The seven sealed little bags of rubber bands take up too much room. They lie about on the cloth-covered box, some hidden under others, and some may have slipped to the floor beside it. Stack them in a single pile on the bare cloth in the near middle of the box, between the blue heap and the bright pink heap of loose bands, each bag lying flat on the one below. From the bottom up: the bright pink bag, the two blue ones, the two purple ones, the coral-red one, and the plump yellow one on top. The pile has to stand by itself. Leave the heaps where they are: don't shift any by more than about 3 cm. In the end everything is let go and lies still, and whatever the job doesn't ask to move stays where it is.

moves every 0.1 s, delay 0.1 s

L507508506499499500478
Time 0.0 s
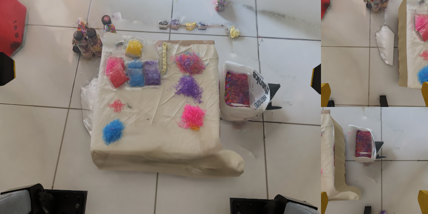C573 R591609301505589545600498492093 L413608307503590544600499494093

L514515511498498500478
L522525518497497500488
L524529523497495500500
L523531527498493500500
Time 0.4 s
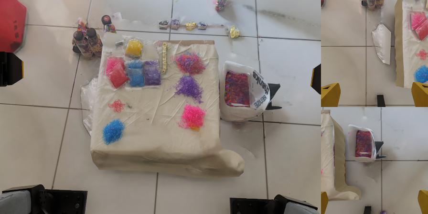C573 R591609301505589545600498492093 L419613309504591541600498493072

L513520522500493500500
L513520522500492500500
L516521523500492500500
L523528525499493500500
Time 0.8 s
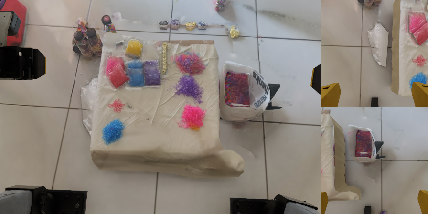C573 R591609301505589545600498492093 L426621316503592538600498497072

L518524520499494500500
L516523520499493500500
L518523522500493501500
L523528525499493501500
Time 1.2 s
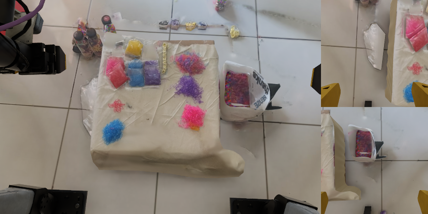C573 R591609301505589545600498492093 L433628321501593536600498501072

L518524520499495501500
L516525519499494500500
L518524520499493500500
L524529523498494501500
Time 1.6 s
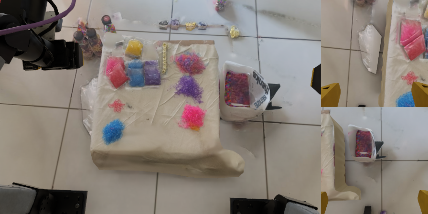C573 R591609301505589545600498492093 L439635326500594533600498504072

L519524519498495501500
L518520521500494500500
L519515525502494500500
L525518529502494500500
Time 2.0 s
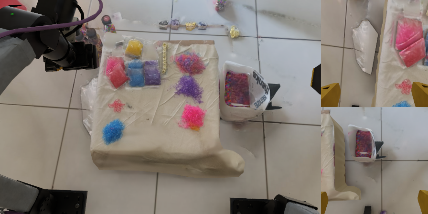C573 R591609301505589545600498492093 L446646331498596528600500508072

L521516524501495500500
L520518523500495500500
L519518524501494500500
L522520526501494500500
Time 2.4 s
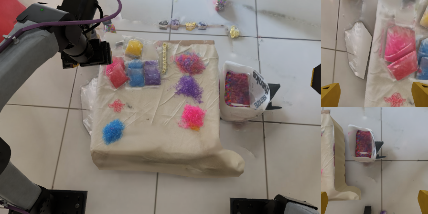C573 R591609301505589545600498492093 L453653336498597525599500510072

L518518519500496501500
L515517516500496501500
L512513516501496501500
L511512516501496501500
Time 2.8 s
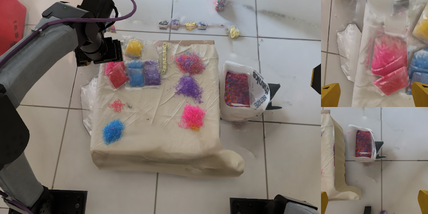C573 R591609301505589545600498492093 L459660341497597523599500514072

L510513514500496501500
L508511511500497501500
L506509509
L504508508
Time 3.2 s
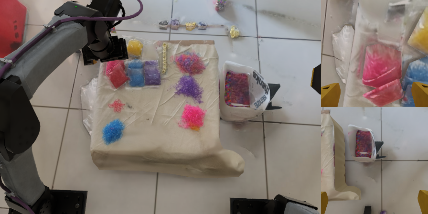C573 R591609301505589545600498492093 L461664344497597523599500516072

L503508508
L503510508
L502510507
L502510506
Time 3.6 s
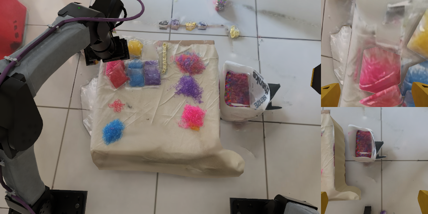C573 R591609301505589545600498492093 L462666345497597523599499517072

L501508504
L501507503
L500507502
L500507501
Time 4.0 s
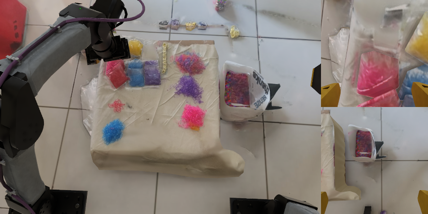C573 R591609301505589545600498492093 L462666346497597524599499517072

L500506501
L500506501
L500506501
L500506501
L500506501
L500506501
L500505501
L500502501
L500498502
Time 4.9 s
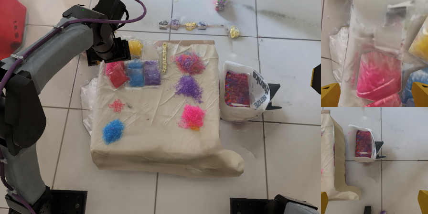C573 R591609301505589545600498492093 L462668346496597523599501517072

L500497502
L501497502
L501497502
L501497502
L501497502
L501497502
L500498501
hold
